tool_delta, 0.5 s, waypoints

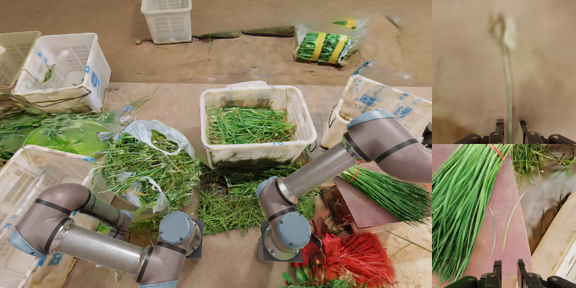R 948 888 542, 0 100 0, 3 0 100, 20. L -606 1398 168, 1 100 0, -98 1 -22, 19. Camera 1438, -1 84 54, 100 1 0

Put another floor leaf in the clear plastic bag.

R500500500500500500499 L500500527500500500501
